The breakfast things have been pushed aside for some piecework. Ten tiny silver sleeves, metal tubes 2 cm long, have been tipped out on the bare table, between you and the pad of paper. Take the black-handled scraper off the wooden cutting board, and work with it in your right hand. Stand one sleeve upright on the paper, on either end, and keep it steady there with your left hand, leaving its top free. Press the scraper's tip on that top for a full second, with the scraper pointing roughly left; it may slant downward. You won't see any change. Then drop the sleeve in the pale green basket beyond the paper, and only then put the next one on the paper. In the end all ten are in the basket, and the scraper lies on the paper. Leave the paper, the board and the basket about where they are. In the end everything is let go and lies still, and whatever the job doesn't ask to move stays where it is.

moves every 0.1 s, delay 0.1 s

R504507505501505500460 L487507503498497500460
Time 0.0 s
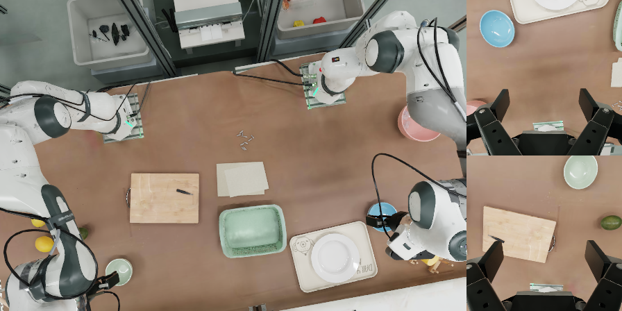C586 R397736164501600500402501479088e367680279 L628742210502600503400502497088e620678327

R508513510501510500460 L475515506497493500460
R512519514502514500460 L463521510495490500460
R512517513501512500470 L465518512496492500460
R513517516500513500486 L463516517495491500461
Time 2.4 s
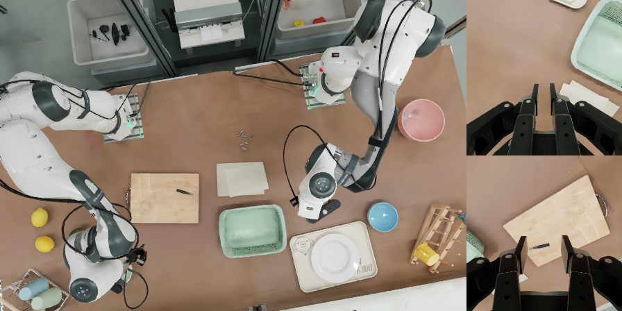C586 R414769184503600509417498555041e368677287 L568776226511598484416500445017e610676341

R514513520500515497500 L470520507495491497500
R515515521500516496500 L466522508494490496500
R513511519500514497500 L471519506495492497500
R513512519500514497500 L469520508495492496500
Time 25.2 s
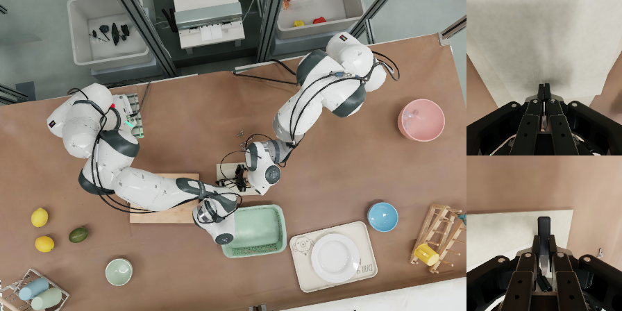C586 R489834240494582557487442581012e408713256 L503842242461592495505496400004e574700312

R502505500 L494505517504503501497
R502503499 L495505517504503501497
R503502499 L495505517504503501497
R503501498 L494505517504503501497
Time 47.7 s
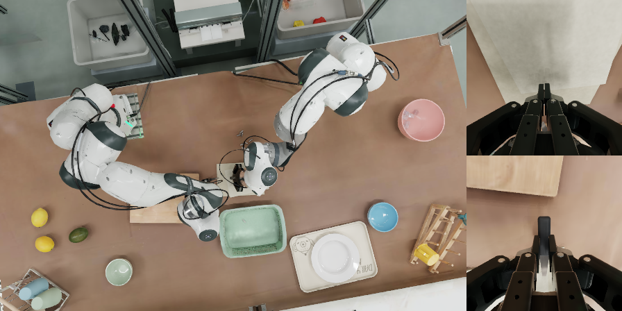C586 R473833241492584554487445583012e401703260 L501839243462593498504499400004e575699312

R511504499504502498490 L499503505
R510504500504502498490 L498501505
R510504500504502499490 L498500506
R509505500503501499490 L497499506
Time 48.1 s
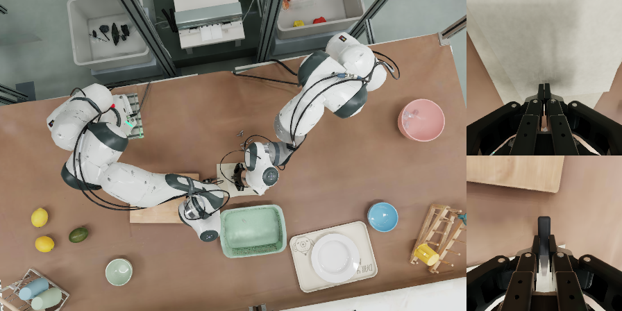C586 R474833241493583555487444582012e402704260 L502841244462593499503500400004e575700311

R507504499 L497499506
R504503500 L497499505
L496498505
L496498504
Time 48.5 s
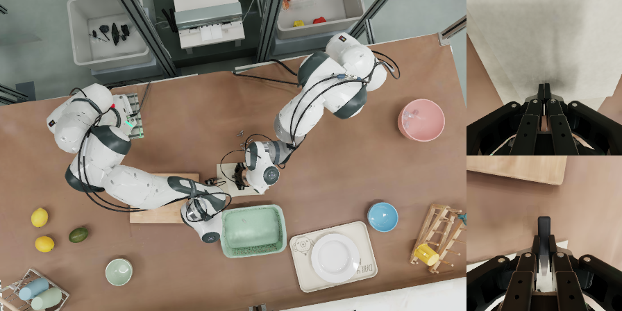C586 R476835240494582557488443581012e403706258 L503843245462593499503500400004e575700311

R499497500 L496498505
R499497500 L497499505
R498498501 L498501506
R498498501 L498500506
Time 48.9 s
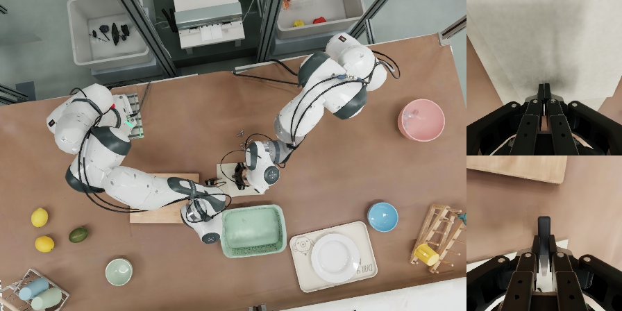C586 R476835240494582557488442581012e403707258 L503843245461592498503499400004e576701311

R498498501 L498500506
R498498501 L498500506
R498498501 L498500506
R498498501 L498500506
R497498501 L498500506
R497499501 L498500506
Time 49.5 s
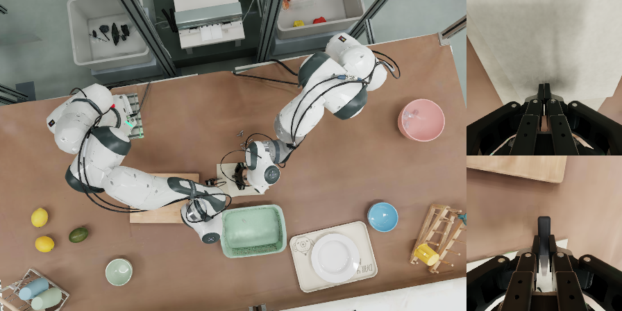C586 R477835240494582557488442581012e403707258 L503843245461592498503499400004e576701310

R497500501 L498500506
R497501501 L498500506
R497501501 L498500506
R498501500 L498500506
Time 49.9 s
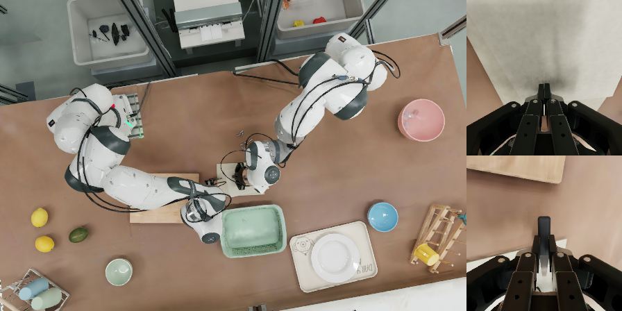C586 R476834241494582557488442581012e403706258 L503843245461592498503499400004e576701310

L498500505
L498500505
L498500505
L498500504
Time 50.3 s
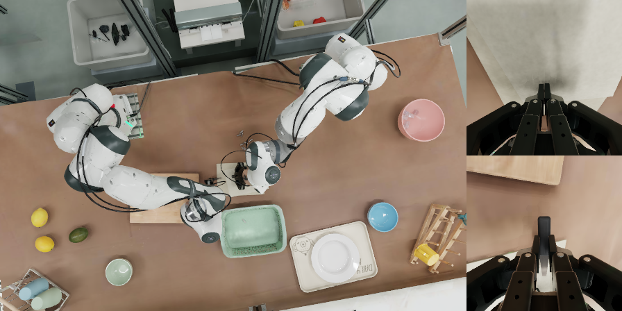C586 R476834241493582557488442581012e403706258 L503843245460592499502500400004e577700310

L499500504
L500500503
L500500503
L500500503
L500500502
L500500502
R509500501 L501502503
R517499503 L502503504
R525498505 L502503504
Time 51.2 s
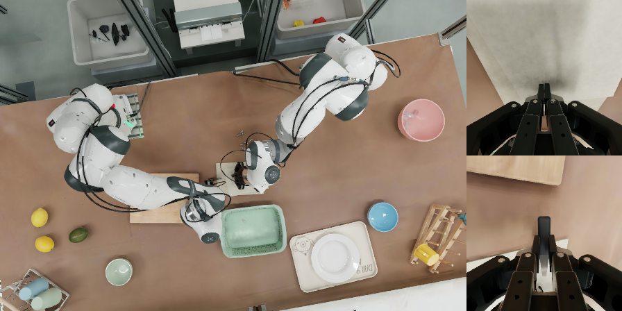C586 R476834241494582557488443581012e403706258 L502843246460592499502500400004e577700310

R531497505 L502503503
R528499504 L502503503
R527501503 L502503503
R525503502502502501490 L502503503
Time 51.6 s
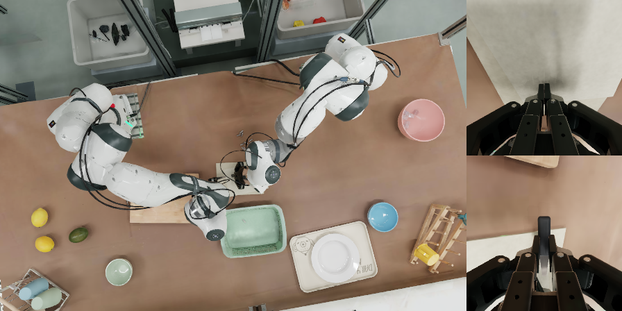C586 R482832242494583555486445582012e405706260 L502843246460591499502500400004e577700309

R524505501503502501490 L502503503
R522505501503502501490 L502503503
R518507502503502501490 L502503503
R515508503503502501490 L502503503
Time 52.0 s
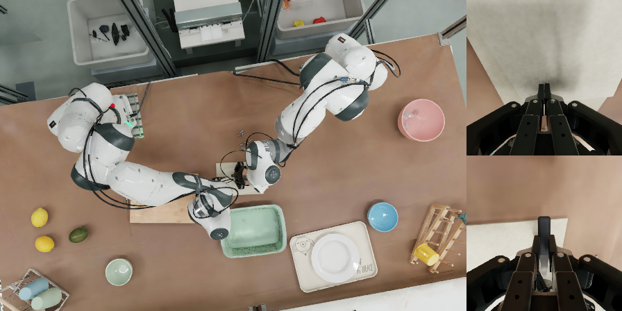C586 R485833242494584555486445582012e406708260 L502843246460591499502500400004e577700309

R512509503504502501490 L502503503
R510509503503502501490 L502503503
R510510502503502501490 L502503503
R510510502503502501490 L502503503
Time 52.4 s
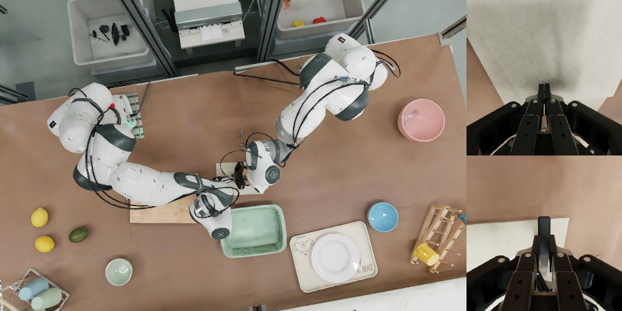C586 R485834243494583555486445582012e407709259 L502843246460591499502500400004e577700309

R510509501503502501490 L502503503
R511507501 L502503503
R511506500 L502503503
R512505500 L502503503
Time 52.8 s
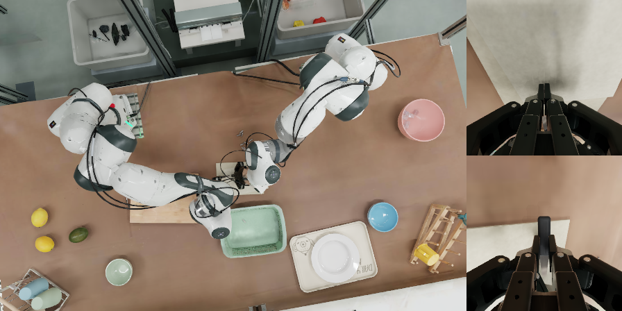C586 R485835243493583556486444582012e407710259 L502843246460591499502500400004e577700309

R511505500 L502503503
R511504500 L502503503
R508502501 L502503503
R505500501 L502503503
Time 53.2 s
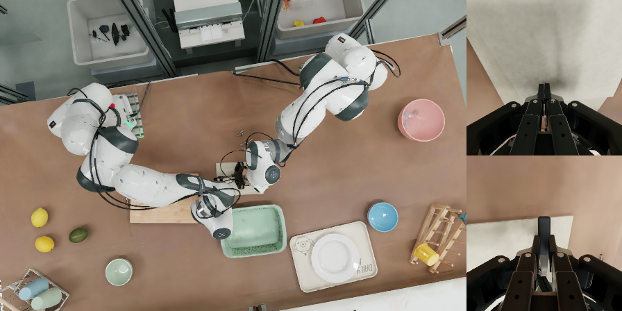C586 R488837243494582557488443581012e408712258 L502843246460591499502500400004e577700309

R502498501 L502503503
R499497500 L502503503
R498497500 L502503503
R498497500 L502503503
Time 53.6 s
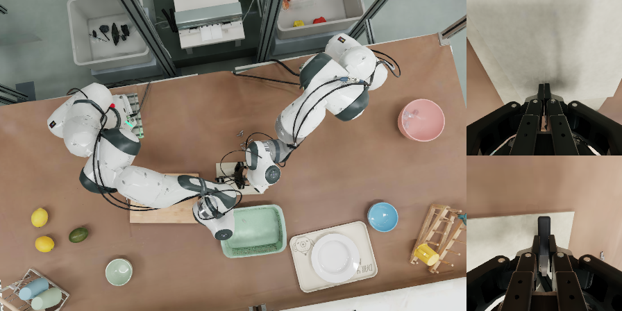C586 R488837243494581558488442581012e409713257 L502843246460591499502500400004e577700309

R498498501 L502503503
R498498501 L502503503
R498498501 L502503503
R498498501 L502503503
R498498501 L502503503
R498498501 L502503503
R498498501 L502503503
R498499501 L502503503
R498499501 L502503503
R497500501 L502503503
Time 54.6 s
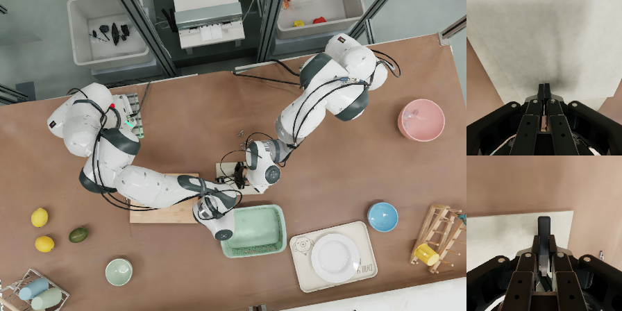C586 R489836243494582558488442581012e409713257 L502843246460591499502500400004e577700309

R497501501 L502503503
R498501501 L502503503
L502503503
R500502500 L502503503
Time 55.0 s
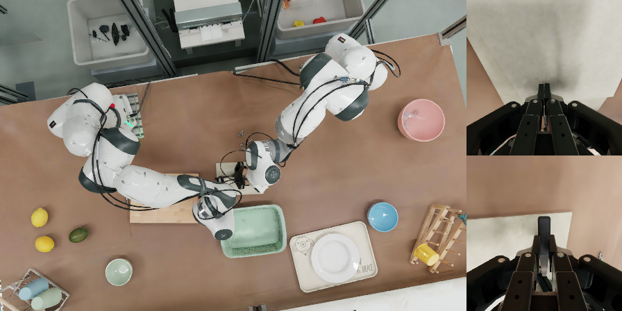C586 R488836244494581558488442581012e409713257 L502843246460591499502500400004e577700309

R501504500 L502503503
R501506500 L502503503
R502507500 L502503503
R503507500 L502503503
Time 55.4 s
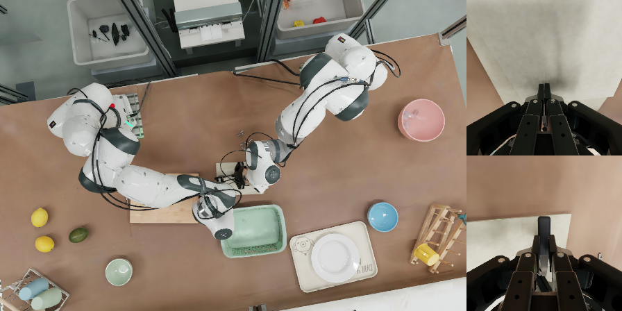C586 R487836244493581558488442580012e409712258 L502843246460591499502500400004e577700309

R504506499 L502503503
R503506498 L502503503
R502506498 L502503503
R502506498 L502503503
R502505497 L502503503
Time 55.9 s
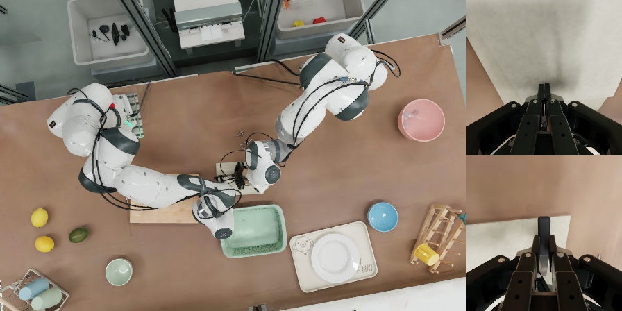C586 R487837245493581558488441580012e409712258 L502843246460591499502500400004e577700309

R503505497 L502503503
R503505496 L502503503
R503505496 L502503503
R503505496 L502503503
R503504497 L502503503
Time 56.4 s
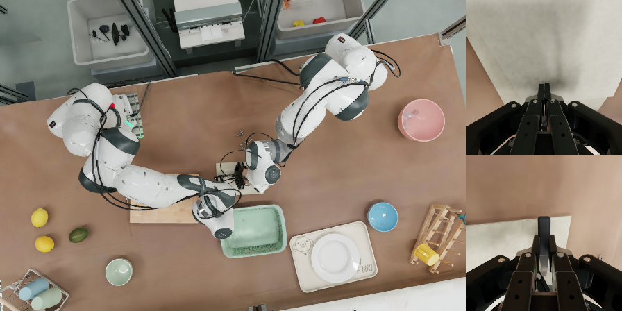C586 R487837244493581558488442580012e409712258 L502843246460591499502500400004e577700309

R502504497 L502503503
R502504497 L502503503
R502504497 L502503503
R502504497 L502503503
R502503497 L502503503
R502503497 L502503503
R502503497 L502503503
R502503497 L502503503
R502503497 L502503503
R502503497 L502503503
R502503497 L502503503
R497496497 L502501502
R493488496 L501499502
R478485493 L504485501500504495497
R463483492 L507471500500507492497
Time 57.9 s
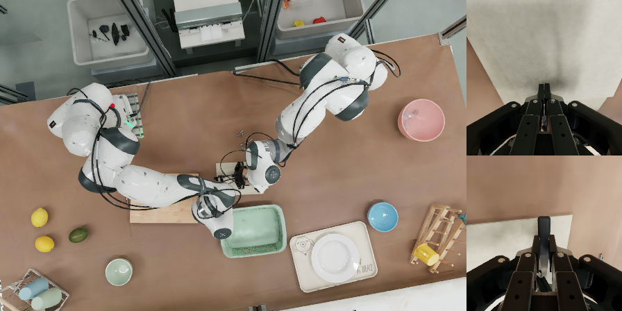C586 R487837243494582557489443581012e408711258 L502843246460592499501500400004e577700310

R463483496 L507469500500507492497
R457484497 L510461488500508490497
R455486499 L513457479499510488497
R457489500 L514460474499509487497
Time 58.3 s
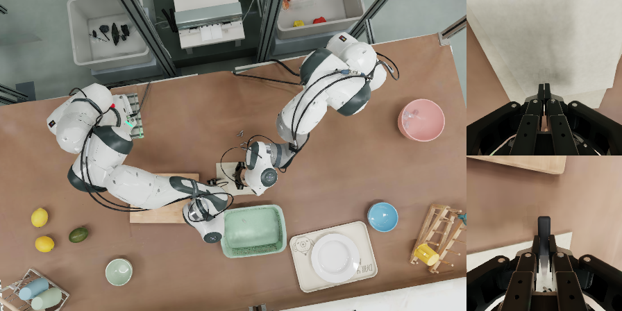C586 R477835240495582557489443582012e404707258 L504838246467594503491500400004e577698313

R454489500 L512461464498510487497
R452489499 L511464459497511486497
R456489500 L510470460496510486497
R455488500 L510471456495510485497
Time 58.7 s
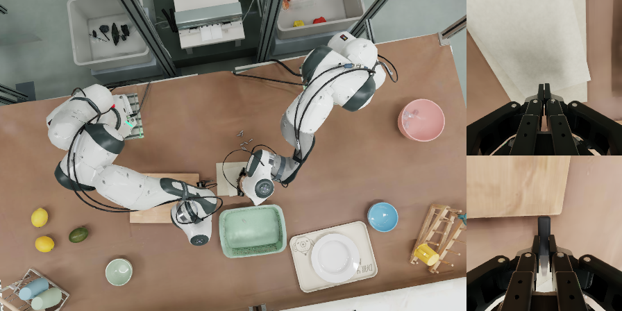C586 R463834237494582557490443581012e398701260 L509828238480598506477501403004e578696314

R453488499 L510474452494511484497
R458488500 L509478454494509485497
R455488499 L509478450493510484497
R453488499 L510478448492511484497
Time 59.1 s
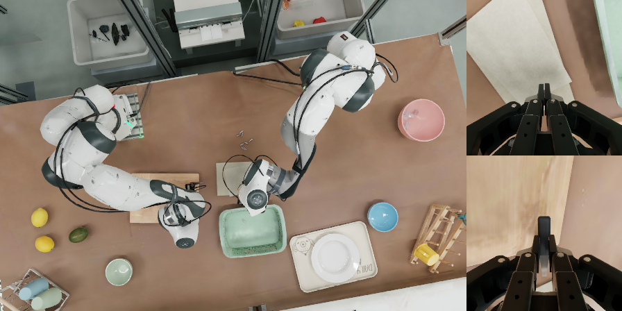C586 R451833235495582557490443581012e393697261 L512821229492600505465502406004e577698313

R457489499 L509479451492510485497
R470490501500497499490 L509480447491512484497
R482491503500497500490 L511481443490513483497
R492491504500496500490 L510483446490512485497
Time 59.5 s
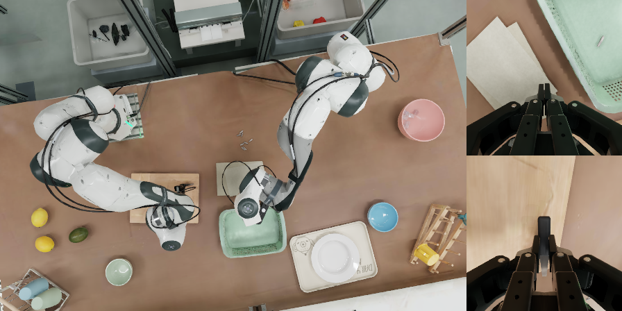C586 R442832234496582557490442581012e389694262 L515818219502600501456502410004e574702310

R496492505500496500490 L508486442489512485497
R496493504500496500490 L508489440488513484497
R496493504500496500490 L508490442488512485497
R496493504500497501490 L507498442487513484497
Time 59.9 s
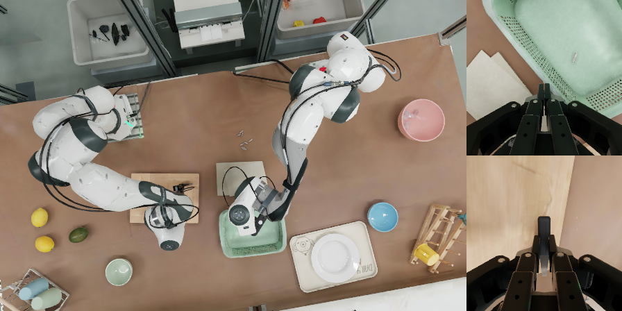C586 R441832235496582557489443581012e388693263 L517817206514599491443501418004e570710306

R496494503 L507505442486515484497
R496496502 L505504451488512486497
R496498501 L502513456487512487497
R497499500 L501519459485513487497
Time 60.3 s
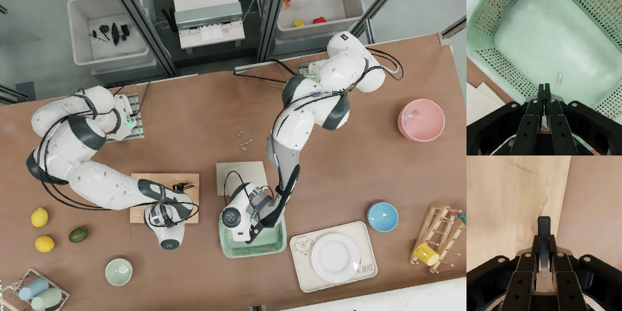C586 R441830235495582557487443581012e388692264 L519823196522596483433502426004e567718302

R498500499 L500514465486511489497
L499504473489507491497
L498491478491504494497
L496468486489505493515
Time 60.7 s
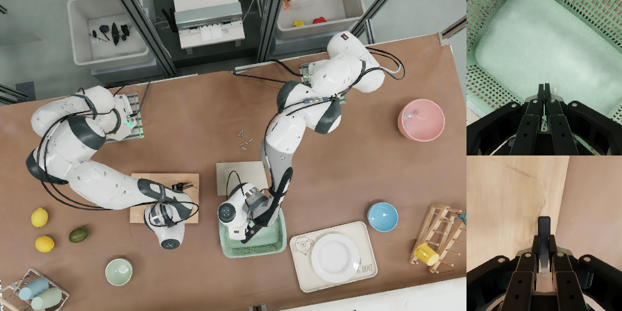C586 R440830236494582557487443581012e388692264 L520832192527593476428503431004e564723302

L496451493487506492515
L495440502486507491515
L494443519485507490500
L496450531485506491500
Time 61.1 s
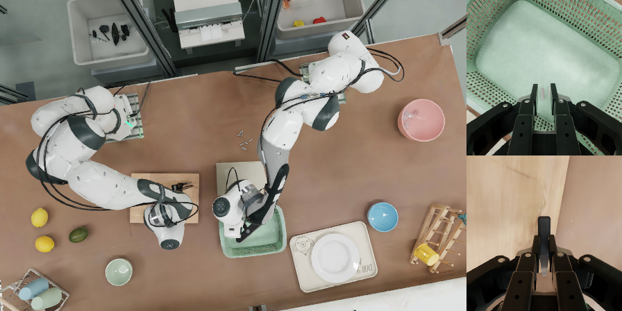C586 R440830236494582557487443581012e388692264 L518826192530590468423502436019e562721305

L498459540485506491500
R502501499 L502468532487504494500
R502501499 L504473532487504495500
L505475532487504495500
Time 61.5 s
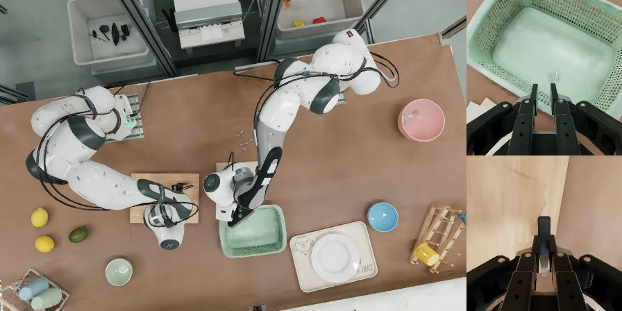C586 R440830235494582557488443581012e388692264 L514819205534583456419503442019e560712318

L504476536486505495500
L503477530488504497500
L504479532488504498500
L507480533488504498500
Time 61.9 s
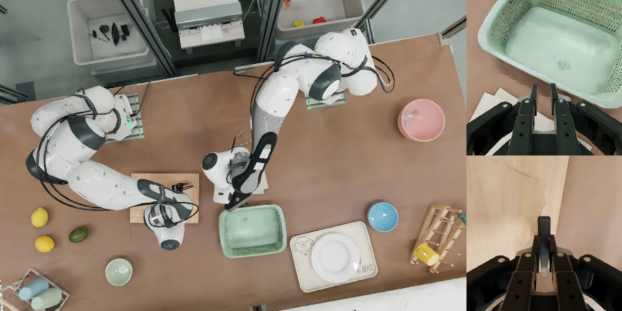C586 R440830235494582557488443581012e388692264 L515818217537577449416504446019e559706327

L510482536488504498500
L508482528490503499500
L508483530490504500500
L508483530490504500500
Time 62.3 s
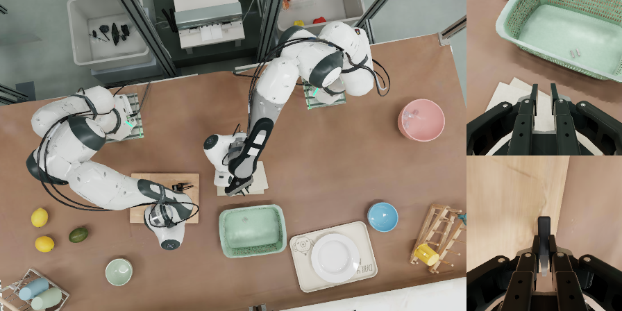C586 R440830235494582557488442581012e388693264 L517819228538572443414505449019e560702336

L509484534489505500500
L507484528491504501500e518478519
L506485530491507502500e521477519
L506486531491509502500
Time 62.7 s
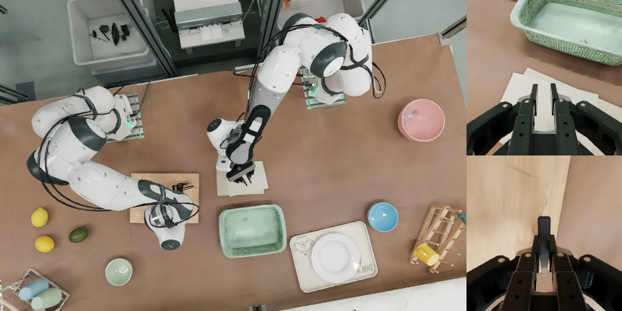C586 R440831235494582557488442581012e388693263 L520821238538568437412505453019e562699342

L507488535491511502500
L504487527492509503500
L503489529493513504500
L502490529493518504500
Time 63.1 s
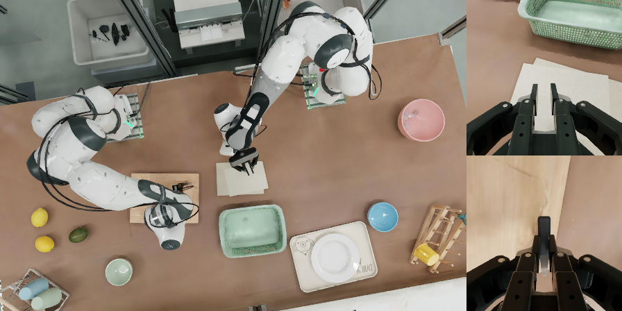C586 R440831235494582557488442581012e388693263 L523823251532563429407506463019e566694348

L501489523494516504500
L502491527495518505500
L500492528495522505500
L499493529496525506500
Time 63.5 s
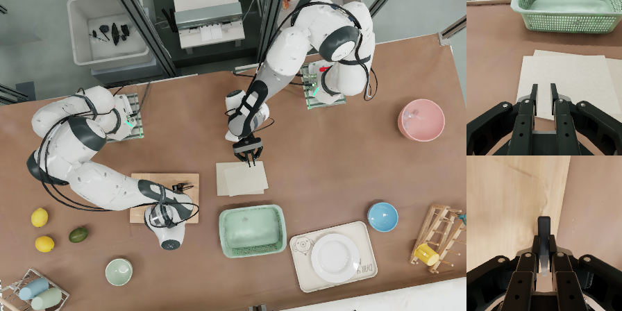C586 R440831235494582557488442581012e388693263 L524825258520560422402505479019e569691352

L500495532497526506500
L499496532497526506500
L498495531498526506500e532480492
L496496530498526506500e537479474
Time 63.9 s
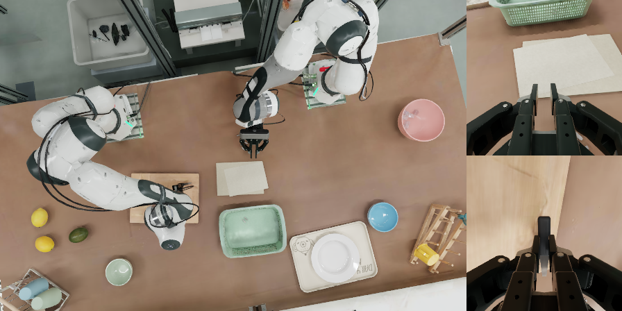C586 R440831235494582557488442581012e388693263 L527829270494557418401505511019e574688352

L495495529498527507500
L493490527498526505500
L491483513497520509500e550481443
L492480512496522511500e555485437
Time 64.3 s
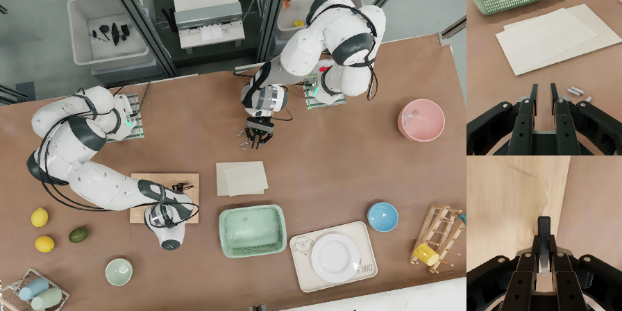C586 R440831235494582557488442581012e388693263 L528835280479560422405508531019e578686346

L492481514495524512500e557490432
L492484520495529512500e556496431
L490484519494527511500e551498440
L487487523494529512500e546501442
